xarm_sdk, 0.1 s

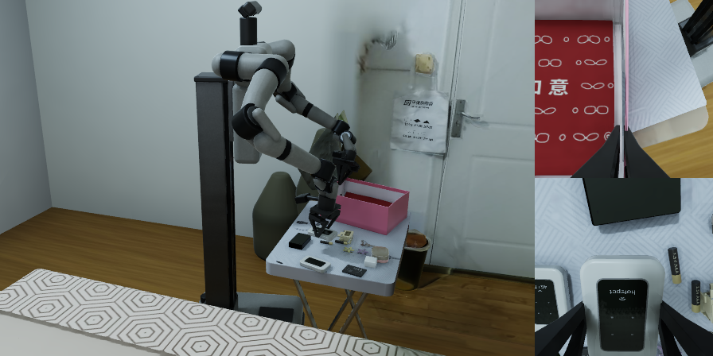R 307 -253 78, -11 6 -99, 47 88 0, 54. L 374 164 100, -28 -51 -82, -87 49 -1, 3. Base. Camera 302 -1827 837, -11 93 -34, 99 11 0
right.set_servo_cartesian([307.0, -253.4, 78.4, -179.9, -7.0, 151.9])
right.set_gripper_position(508)
left.set_servo_cartesian([373.5, 164.4, 99.9, -179.6, -35.3, -119.6])
left.set_gripper_position(27)
base.move(0.0, 0.0, 0.0)

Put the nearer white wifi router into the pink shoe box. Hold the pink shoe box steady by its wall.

right.set_servo_cartesian([306.7, -252.7, 78.7, -179.9, -7.0, 151.9])
right.set_gripper_position(414)
left.set_servo_cartesian([373.5, 164.4, 99.9, -179.7, -35.3, -119.5])
left.set_gripper_position(0)
base.move(-0.1, 0.0, 0.0)
